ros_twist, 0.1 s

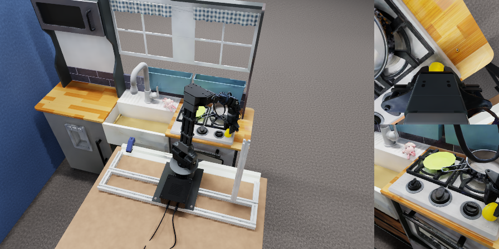R 260 -136 34, 2 -2 -100, -62 -78 1, 25. Camera -605 -182 895, 69 19 -70, 27 -96 0

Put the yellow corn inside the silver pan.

twist: {linear: {x: 0.009, y: 0.011, z: 0.084}, angular: {x: 0.03, y: 0.04, z: -0.07}}
gripper: {position: 0.014}
